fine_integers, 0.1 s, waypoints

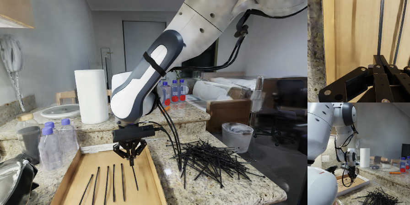R 525 259 52, 1 -2 -100, 15 99 -2, 4. Camera 21 402 426, 87 -43 -25, -44 -90 -2
52479,25937,5217,2385,31198,-251,364

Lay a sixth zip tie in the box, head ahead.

53056,26620,3324,2710,31106,-26,29
